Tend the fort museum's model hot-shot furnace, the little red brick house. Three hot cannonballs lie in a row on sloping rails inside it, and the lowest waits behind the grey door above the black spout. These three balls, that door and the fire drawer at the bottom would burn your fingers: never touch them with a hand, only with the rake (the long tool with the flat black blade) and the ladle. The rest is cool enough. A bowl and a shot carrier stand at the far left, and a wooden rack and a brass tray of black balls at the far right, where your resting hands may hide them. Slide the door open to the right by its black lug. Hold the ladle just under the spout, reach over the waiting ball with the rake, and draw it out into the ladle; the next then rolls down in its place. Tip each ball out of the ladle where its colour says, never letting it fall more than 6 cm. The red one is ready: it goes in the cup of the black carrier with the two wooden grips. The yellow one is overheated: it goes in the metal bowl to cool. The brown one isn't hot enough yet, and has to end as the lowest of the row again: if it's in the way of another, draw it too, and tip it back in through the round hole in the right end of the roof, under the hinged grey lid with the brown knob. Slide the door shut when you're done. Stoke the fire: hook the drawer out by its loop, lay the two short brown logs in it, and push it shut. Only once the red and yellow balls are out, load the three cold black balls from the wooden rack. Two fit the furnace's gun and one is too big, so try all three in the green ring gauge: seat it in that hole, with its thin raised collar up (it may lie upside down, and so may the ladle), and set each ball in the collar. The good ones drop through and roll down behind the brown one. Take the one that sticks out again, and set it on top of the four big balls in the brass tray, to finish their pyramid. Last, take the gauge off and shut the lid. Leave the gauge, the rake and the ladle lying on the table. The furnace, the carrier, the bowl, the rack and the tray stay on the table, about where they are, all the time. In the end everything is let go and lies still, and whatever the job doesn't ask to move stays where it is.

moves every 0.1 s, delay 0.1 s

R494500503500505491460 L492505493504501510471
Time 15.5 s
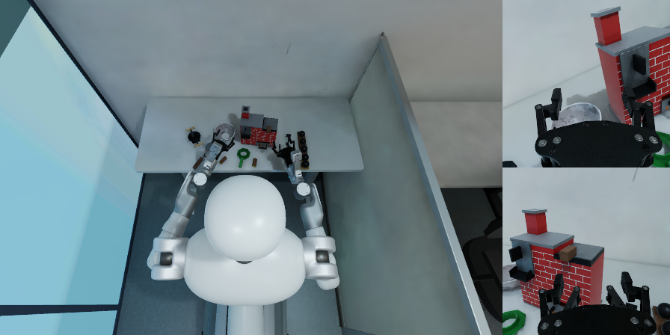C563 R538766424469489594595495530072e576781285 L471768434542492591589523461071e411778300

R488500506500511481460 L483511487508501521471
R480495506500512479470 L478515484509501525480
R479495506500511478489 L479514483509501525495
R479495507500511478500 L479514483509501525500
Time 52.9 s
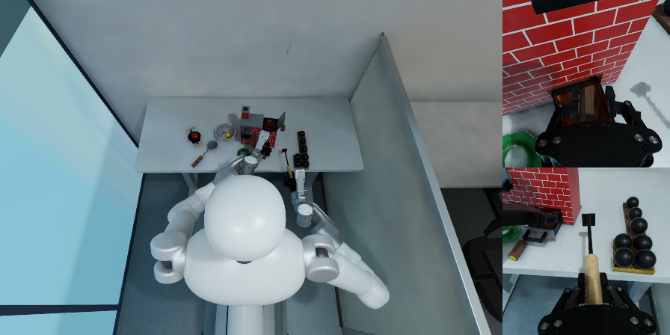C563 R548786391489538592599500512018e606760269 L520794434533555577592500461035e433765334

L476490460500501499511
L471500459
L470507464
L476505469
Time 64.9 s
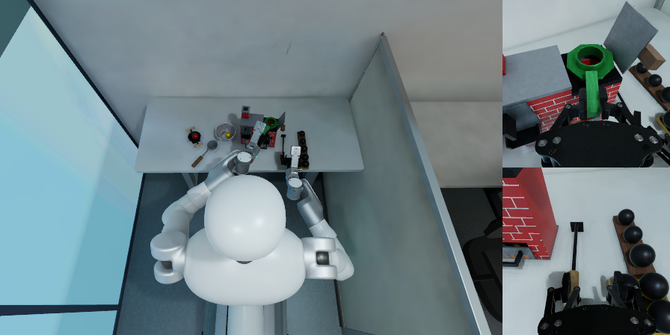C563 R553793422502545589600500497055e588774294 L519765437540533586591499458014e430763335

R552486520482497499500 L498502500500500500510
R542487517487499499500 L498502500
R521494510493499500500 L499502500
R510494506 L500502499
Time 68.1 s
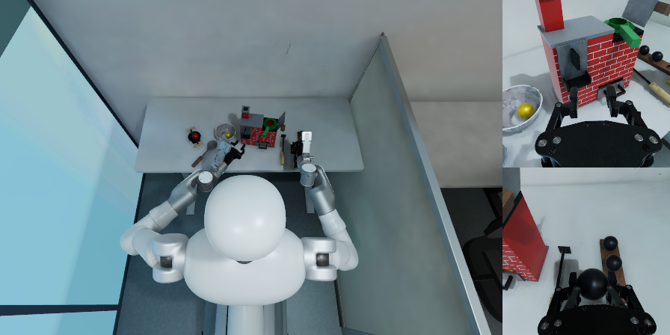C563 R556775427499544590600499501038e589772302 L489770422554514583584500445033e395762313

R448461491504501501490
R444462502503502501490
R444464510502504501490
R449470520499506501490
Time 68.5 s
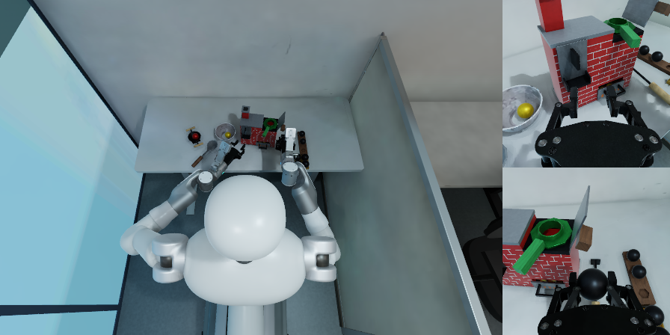C563 R536762426504541591600499496038e572774312 L489770422554514583584500445033e395762313

R457474528498507501490
R476484539496509501490
R492495546494511501490
R503498541495510501490e483470535
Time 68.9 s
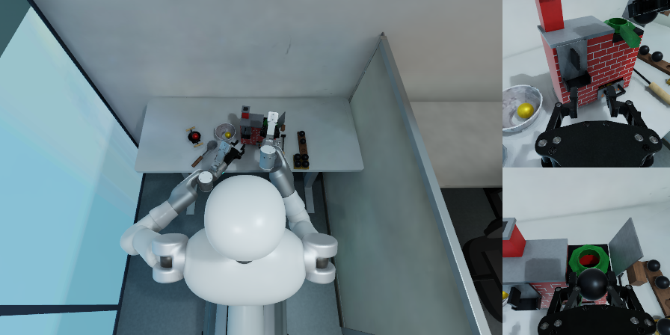C563 R525756438513546588599500485038e554770326 L489770422554514583584500445033e395762313

R503498533496508501490e492472529
R504498518498505499490
R500497506
hold
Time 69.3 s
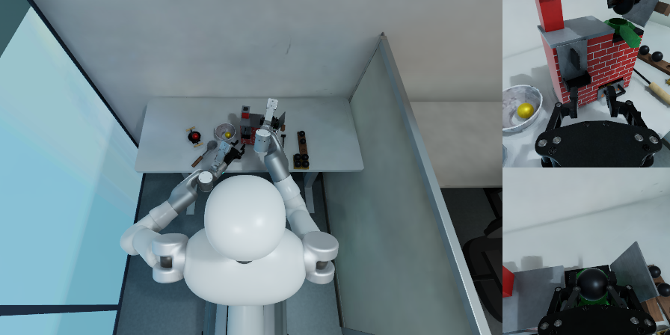C563 R526756449521550584597500476038e549761336 L489770422554514583584500445033e395762313

hold
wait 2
R500506503
R501513505
R503516504
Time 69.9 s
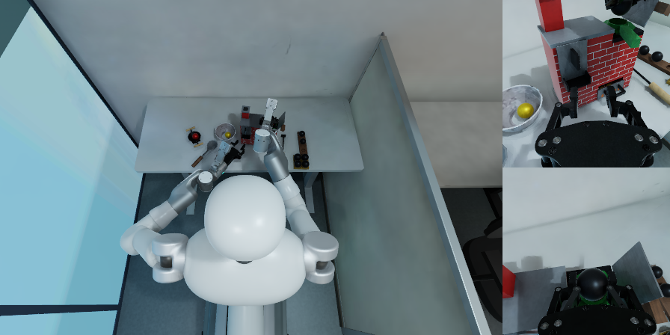C563 R525758450521550584597500476038e549761336 L489770422554514583584500445033e395762313

R503515501
R501509500500500500514
R501504500500500500507e507500500
R502501500500500500505e506499501
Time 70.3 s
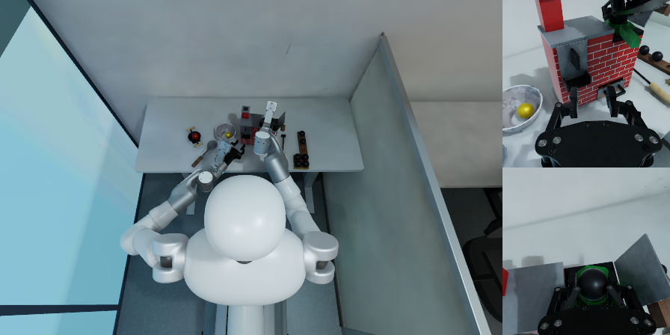C563 R525762450521550584597500476043e550762335 L489770422554514583584500445033e395762313

R503500500
hold
hold
hold
hold
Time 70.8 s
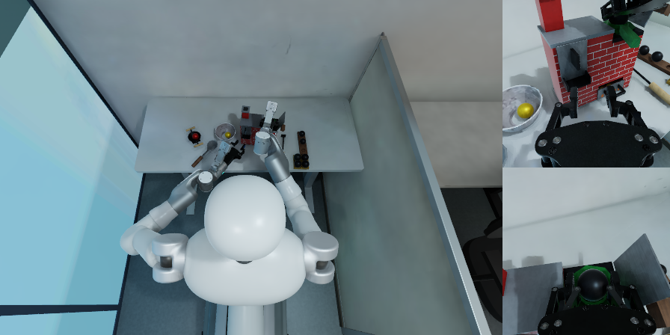C563 R526762450521550584597500476045e552762335 L489770422554514583584500445033e395762313

hold
hold
R500500500500500500481
R500500500500500500481
R500500500500500500488
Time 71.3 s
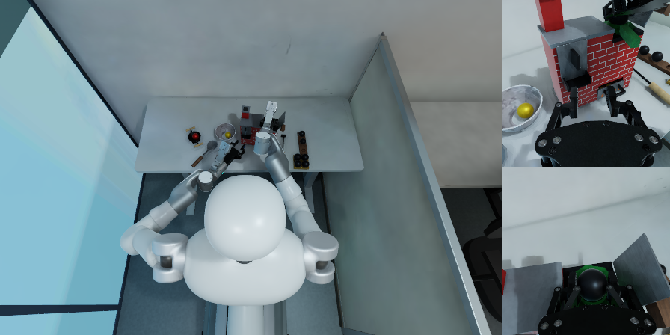C563 R526762450521550584597500476038e552762335 L489770422554514583584500445033e395762313

R500500500500500500489
R500500500500500500490
R500500500500500500490
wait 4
R500489500
R500478500
R497479479504495500490
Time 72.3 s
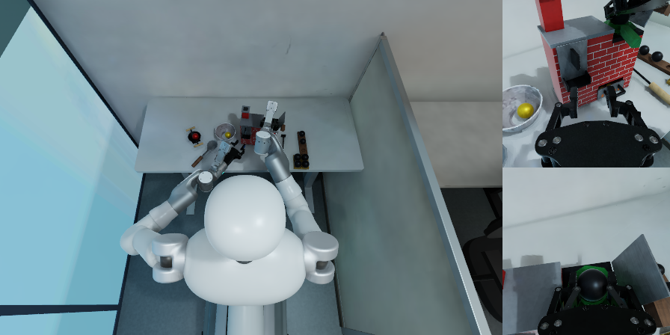C563 R526760450521551583597499476038e553763334 L489770422554514583584500445033e395762313

R495488456508489500490
R508506444507487499490
R519511443506486499490
R540520460504490499490
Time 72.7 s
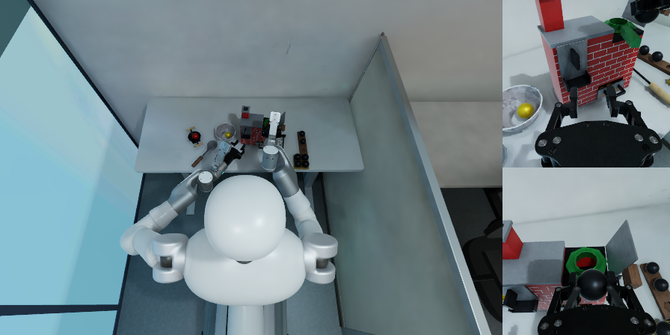C563 R527756433508543590600501491038e564770323 L489770422554514583584500445033e395762313

R556528476501493500490
R562534483498497499490
R560537481497500499490
R552542479495503500490
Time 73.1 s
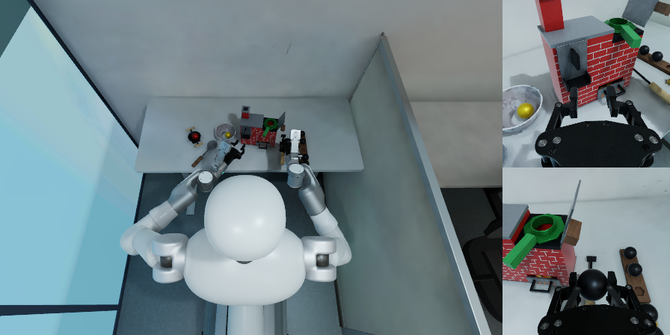C563 R548768423499542591600501501038e589772304 L489770422554514583584500445033e395762313

R549545478493505499490
R537537482494504500490
R529528486496504500490
R515514493
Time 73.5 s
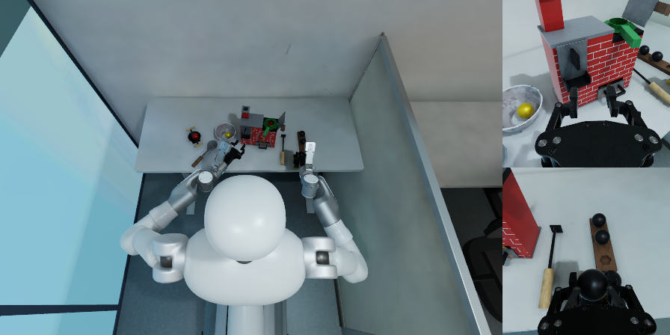C563 R565783415504549587600500495038e599768290 L489770422554514583584500445033e395762313

R505505498
hold
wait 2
R502507507
R502515514
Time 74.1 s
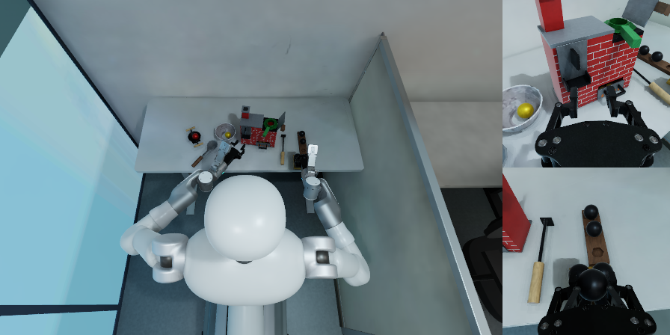C563 R568786414505550587600500494038e600768287 L489770422554514583584500445033e395762313

R500519510
R498517505
R498510501499499500515
R498504500499499500515
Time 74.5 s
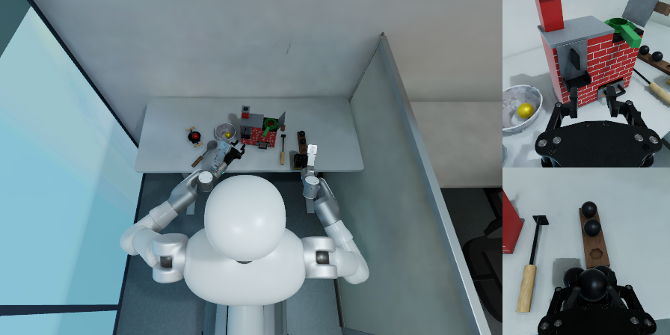C563 R568793417505550586600500494040e599768289 L489770422554514583584500445033e395762313

R499501500500500500511
hold
R499502500
R499502499
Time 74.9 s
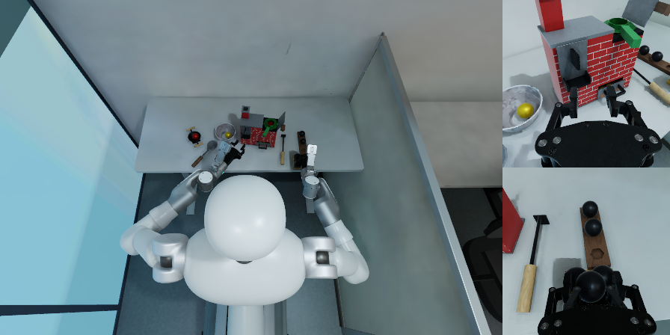C563 R568792418505550587600500494051e599768289 L489770422554514583584500445033e395762313

R499501499
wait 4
R500483507498499500507
R501466513495498500507
R507473540492497500505
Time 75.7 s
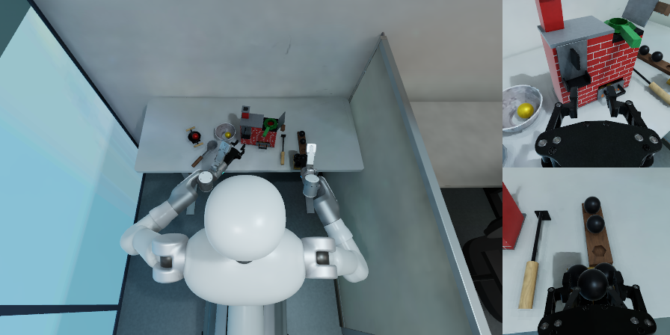C563 R568788419503555584600500496057e598767296 L489770422554514583584500445033e395762313

R511496560486495500500
R511505556487496500500
R509500544491498500500
R504501522495499500500
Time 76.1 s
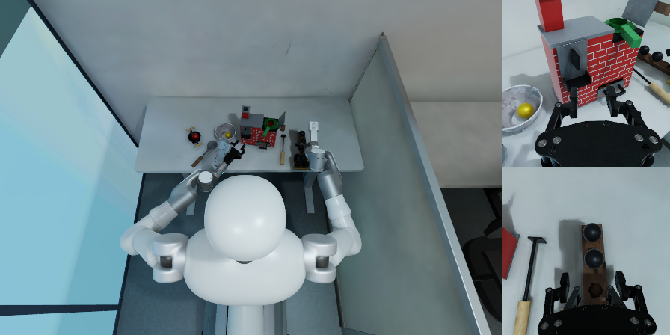C563 R571789437498567574600500502058e595762314 L489770422554514583584500445033e395762313

R502497509e502491510
Re504495502
R504499501
R503499501
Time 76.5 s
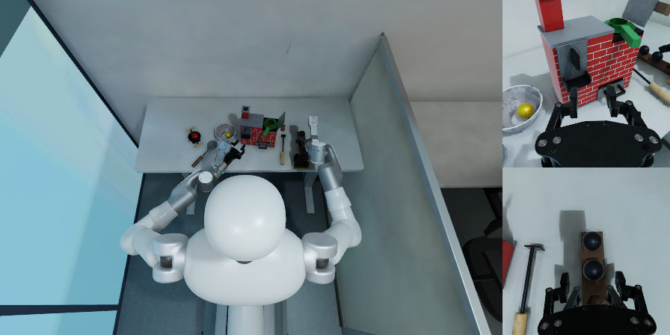C563 R571789441498570572600500503058e595759319 L489770422554514583584500445033e395762313

R502499501
R502499501
hold
hold
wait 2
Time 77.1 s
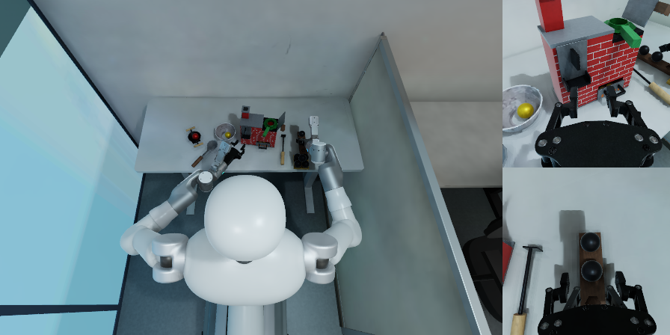C563 R572789441498569572600500502058e595758320 L489770422554514583584500445033e395762313

R500515506
R500530513
R499533514
R498526513
R498513507499500499464
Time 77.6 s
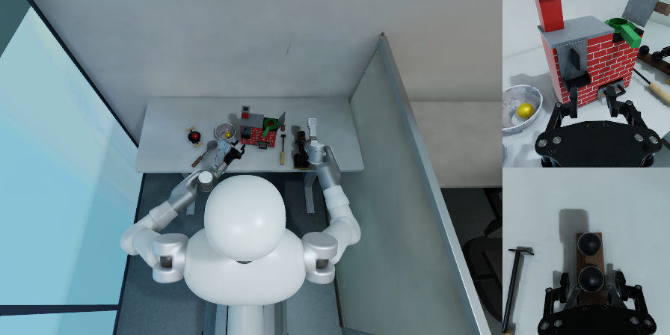C563 R572799446498569572600500502058e594758322 L489770422554514583584500445033e395762313

R498505502499500499464
R498500501500500500475
R499501500500500500489
R499501500500500500490
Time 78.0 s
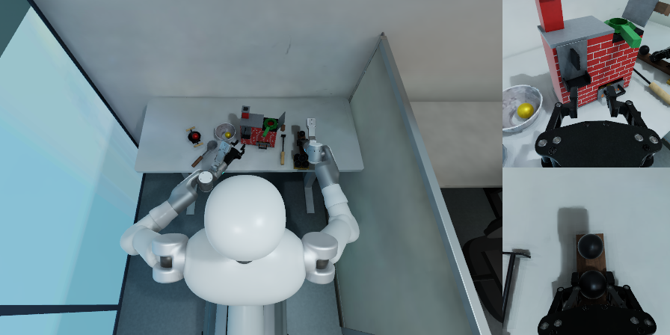C563 R572801447499570572600500502033e592758323 L489770422554514583584500445033e395762313

R499501500500500500490
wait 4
R497480496501500500490
R494460494502500500490
R482449482510500501490
R472453468515500501490
R463463458515499501490
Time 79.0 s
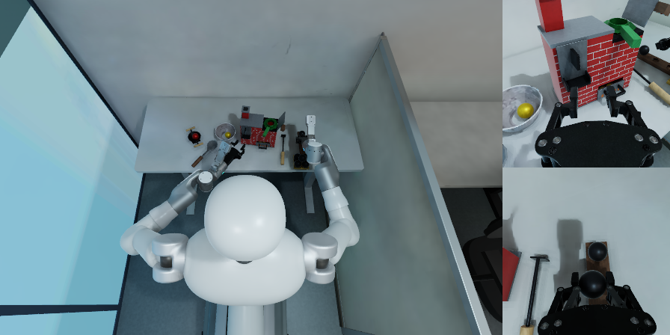C563 R566786442499563577600500501033e593761319 L489770422554514583584500445033e395762313

R463462458516499501490
R459462463515500501490
R457462468513501500490
R447463487508502501490
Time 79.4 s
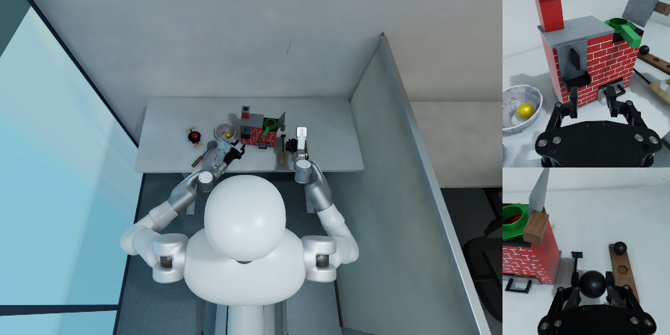C563 R551771427500545589600499500033e591769308 L489770422554514583584500445033e395762313

R442466503503504501490
R443465518501505501490
R449468525500506500490
R471481538497509500490
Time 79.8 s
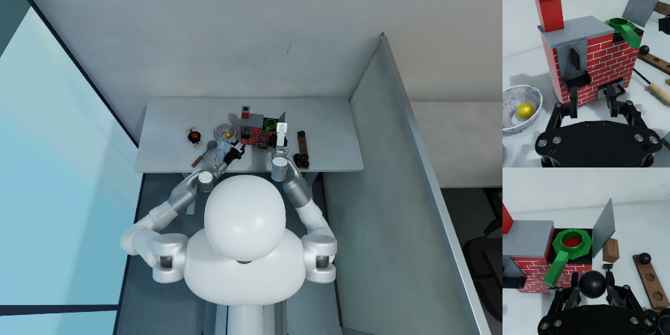C563 R530759429507542590600500493033e571772319 L489770422554514583584500445033e395762313

R489492547494511501490
R503497544494511501490
R503496536496509501490
R503497520498506500490
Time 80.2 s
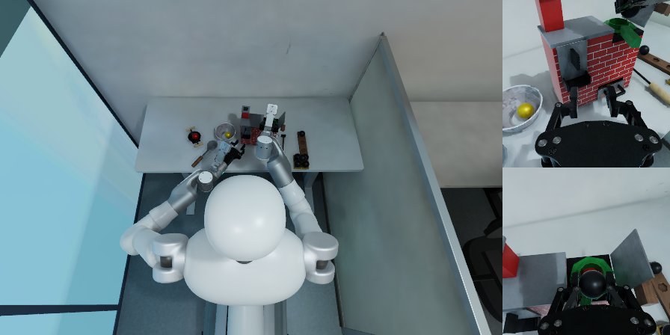C563 R525757447519550584597500478033e554763334 L489770422554514583584500445033e395762313

R502496507
R502497501
R502497501
R502497501
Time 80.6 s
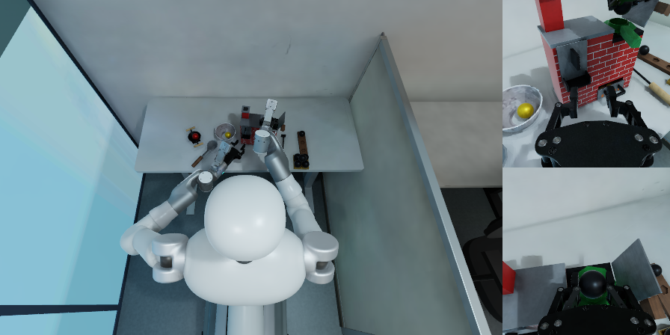C563 R525756448521551584597500476033e552760337 L489770422554514583584500445033e395762313

R502498500
hold
hold
hold
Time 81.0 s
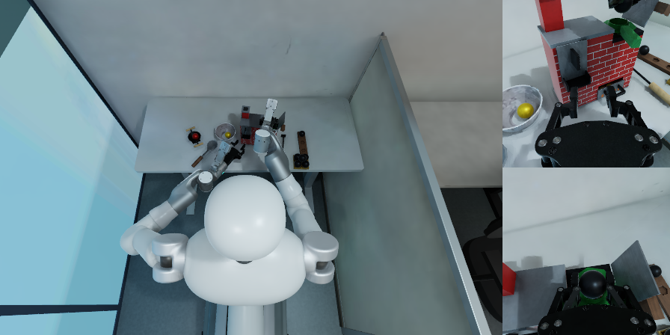C563 R525756448521550584597500476033e552760337 L489770422554514583584500445033e395762313

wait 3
R501506503
R503512507
R502517505
R500516501
R498510499500499500514
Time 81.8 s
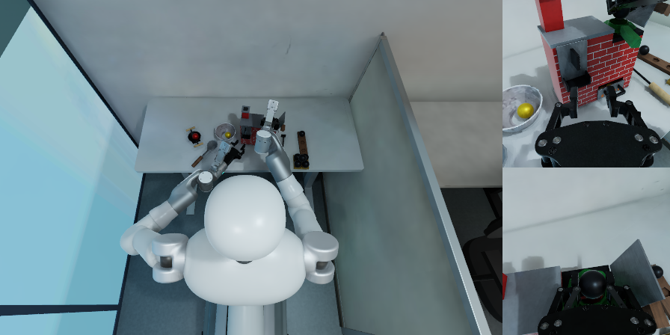C563 R527761450521550584597500475033e553761336 L489770422554514583584500445033e395762313

R499504500500499500513
R499500500500500500509
hold
R498500500
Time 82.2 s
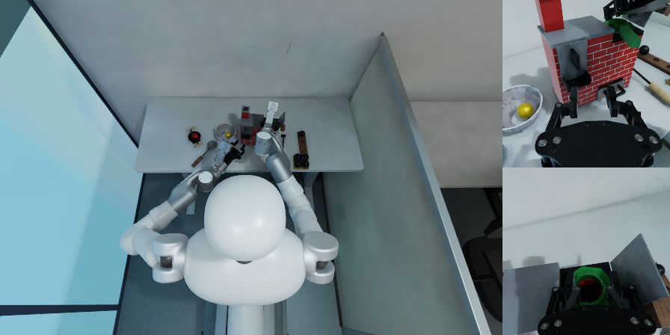C563 R527762450521550584597500475044e554761336 L489770422554514583584500445033e395762313

R498501500
R498501500
hold
hold
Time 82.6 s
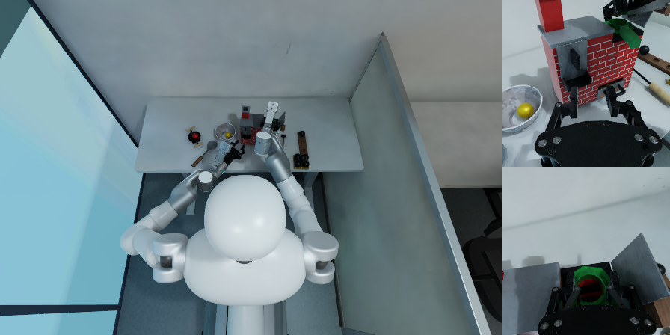C563 R527762450521550584597500475044e554761336 L489770422554514583584500445033e395762313

hold
hold
R499488489501497500500
R498476479503495499500
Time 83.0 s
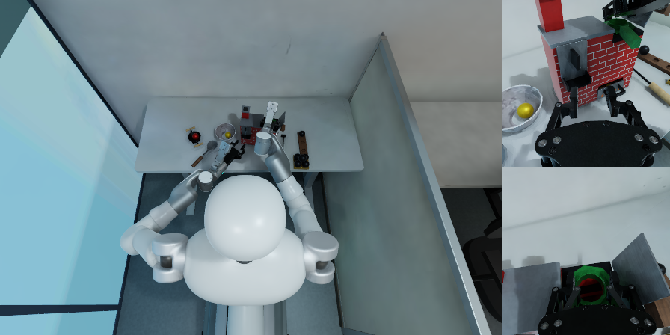C563 R526761449520550584597500476044e555762334 L489770422554514583584500445033e395762313

R501482459506491499500
R501494444508487499500
R521514450505487499500
R539522464502490499500
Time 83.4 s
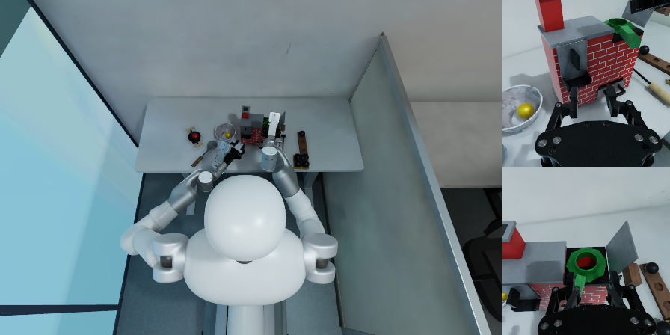C563 R526755433508542590600501491044e565769324 L489770422554514583584500445033e395762313

R557527478501494499500
R558528486500495500500
R555533506496498499514e541489475
R548534523494499499514e522488495
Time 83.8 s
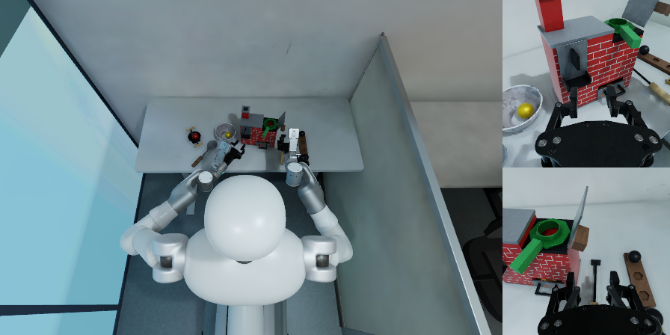C563 R545766425498541591600501502046e589770308 L489770422554514583584500445033e395762313

R542534537493500499509
R541532543492502499500
R536530543492501499500
R534529542493501499500
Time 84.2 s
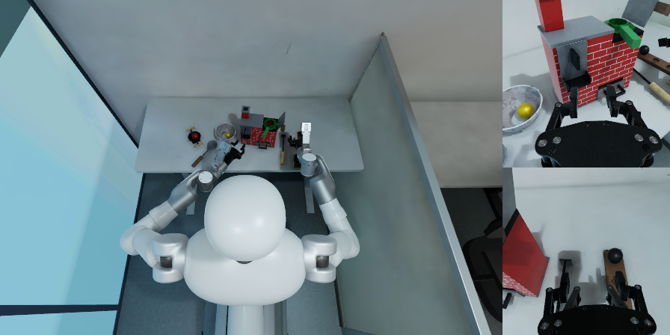C563 R562782442497552585600501503057e593764313 L489770422554514583584500445033e395762313

R528523534494501499500
R521518526495501499500
R511509513
R504502504
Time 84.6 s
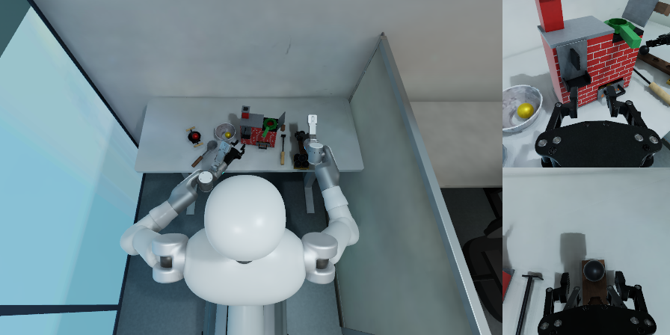C563 R571789452498558582600500502057e593759321 L489770422554514583584500445033e395762313

hold
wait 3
R500514508
R499528516
R499529517
